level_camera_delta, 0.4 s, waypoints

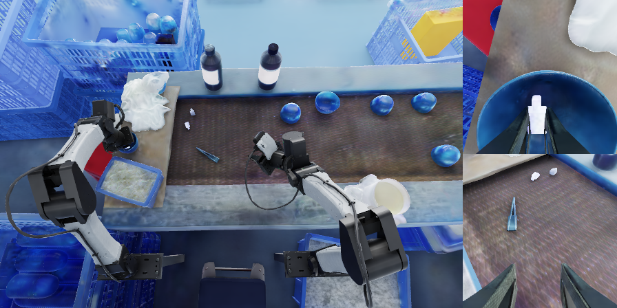R 69 783 317, -67 58 47, 58 0 82, 41. L -430 849 385, -9 97 21, 93 1 38, 16. Camera 918, -2 93 37, 100 2 0

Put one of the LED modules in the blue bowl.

R500500500500500500501 L500500500500500500512
